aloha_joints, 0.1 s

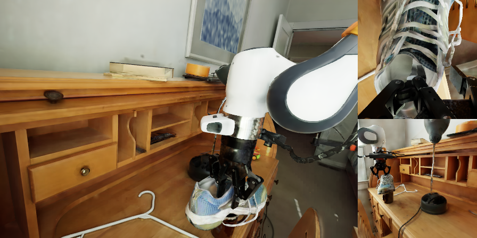R joints 2 -2 8 -145 2 142 -61, 448 78 167, -1 0 -100, -93 36 1, 38. Camera 365 470 456, 51 -82 -26, -83 -55 10
[0.030, -0.031, 0.140, -2.523, 0.028, 2.483, -1.063, 0.46]

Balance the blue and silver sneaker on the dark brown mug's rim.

[0.031, -0.095, 0.141, -2.507, 0.033, 2.405, -1.064, 0.47]
